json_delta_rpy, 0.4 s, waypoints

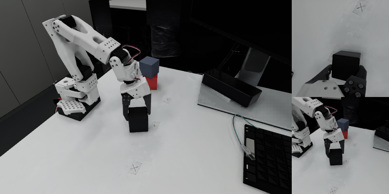R 187 4 44, 36 2 -93, -81 -49 -32, 50. Camera 326 -288 353, -31 72 -62, 92 39 -1

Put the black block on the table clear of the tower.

{"arm": {"position": {"x": -0.9, "y": 2.3, "z": -0.4}, "rotation": {"roll": 0.0, "pitch": 0.0, "yaw": 0.5}, "grip": 0.68}}
